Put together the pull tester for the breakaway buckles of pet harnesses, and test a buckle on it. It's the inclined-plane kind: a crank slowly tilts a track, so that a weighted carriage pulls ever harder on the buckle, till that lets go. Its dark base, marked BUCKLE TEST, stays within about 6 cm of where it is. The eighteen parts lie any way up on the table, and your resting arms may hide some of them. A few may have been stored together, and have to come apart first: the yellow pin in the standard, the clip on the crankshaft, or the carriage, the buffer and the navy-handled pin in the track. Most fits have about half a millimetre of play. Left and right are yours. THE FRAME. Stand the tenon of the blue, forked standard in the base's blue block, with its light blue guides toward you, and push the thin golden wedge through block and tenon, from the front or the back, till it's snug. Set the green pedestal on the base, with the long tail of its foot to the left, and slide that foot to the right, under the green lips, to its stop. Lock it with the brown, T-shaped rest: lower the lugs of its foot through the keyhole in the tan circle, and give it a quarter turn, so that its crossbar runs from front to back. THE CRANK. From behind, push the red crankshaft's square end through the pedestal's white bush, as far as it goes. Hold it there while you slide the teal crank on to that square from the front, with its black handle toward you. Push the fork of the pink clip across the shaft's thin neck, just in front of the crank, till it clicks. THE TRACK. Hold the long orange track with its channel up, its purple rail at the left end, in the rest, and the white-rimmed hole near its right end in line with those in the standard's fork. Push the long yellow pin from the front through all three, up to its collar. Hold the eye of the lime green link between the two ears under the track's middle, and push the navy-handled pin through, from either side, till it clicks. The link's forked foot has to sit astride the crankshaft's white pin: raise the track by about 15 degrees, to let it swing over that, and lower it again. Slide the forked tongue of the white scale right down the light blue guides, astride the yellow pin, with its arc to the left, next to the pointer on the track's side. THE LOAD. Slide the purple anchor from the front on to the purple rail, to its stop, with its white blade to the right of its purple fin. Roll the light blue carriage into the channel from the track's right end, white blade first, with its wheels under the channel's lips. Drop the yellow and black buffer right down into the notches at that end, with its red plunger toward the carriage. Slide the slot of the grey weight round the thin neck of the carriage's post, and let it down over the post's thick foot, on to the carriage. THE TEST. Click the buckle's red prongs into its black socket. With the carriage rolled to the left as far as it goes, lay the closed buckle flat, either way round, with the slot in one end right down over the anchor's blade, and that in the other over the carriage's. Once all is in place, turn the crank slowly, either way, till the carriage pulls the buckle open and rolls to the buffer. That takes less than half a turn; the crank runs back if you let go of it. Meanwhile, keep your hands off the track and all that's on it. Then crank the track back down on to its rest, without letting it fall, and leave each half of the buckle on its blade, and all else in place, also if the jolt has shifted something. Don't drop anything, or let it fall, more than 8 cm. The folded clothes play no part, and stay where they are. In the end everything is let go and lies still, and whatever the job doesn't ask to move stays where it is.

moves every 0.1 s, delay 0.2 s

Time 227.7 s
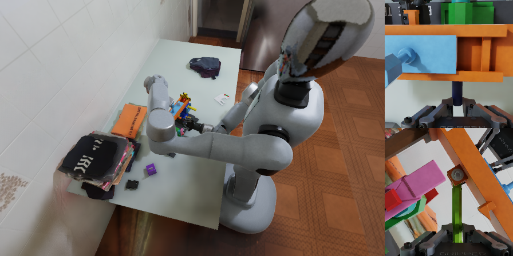C556 R473728423407490534526415546013e604703458 L453722419488598515454508412013e479621321

L505501498
L505501498
L505501498
L505501498
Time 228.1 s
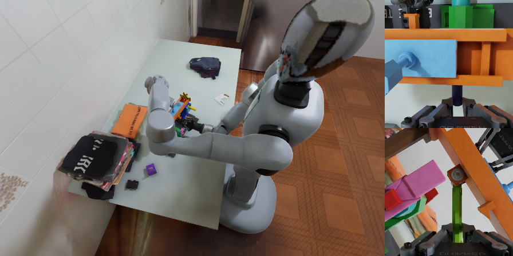C556 R473728423407490534526415546013e604703457 L454722419488598515454508412013e479620321

L505501498
L505501498
L506501498
L506502499
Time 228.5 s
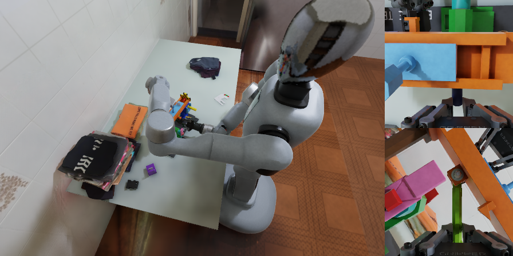C556 R473728423407489534526415546013e605704457 L455721418488598515454508412013e479620320

Re503502496 L505502499
Re503502497 L505502500
L505502500
L505502500
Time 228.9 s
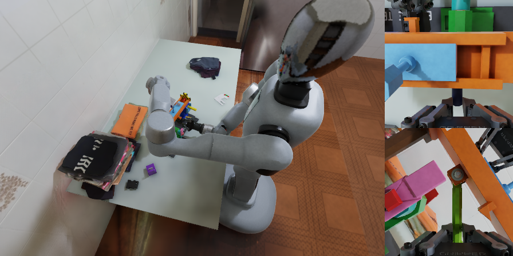C556 R473728423407489534526415546013e605704457 L456721418488598515454508411013e479620319

L505502499
L505502499
L505502500
R500500499 L502501500
R501500498 L500500501500500500490
R501500499500500500520
R501500499500500500520
R501500498500500500517
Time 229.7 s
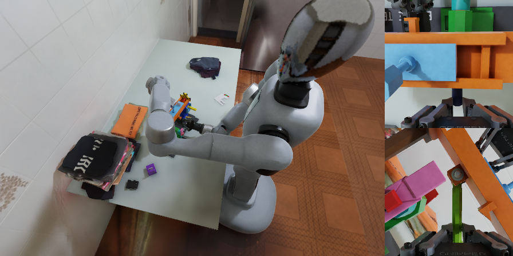C556 R473728423407490534526415546013e605704456 L456721418488598515454508412013e479620319

R501501498500500500505
R501501498
R501501498
R501501499
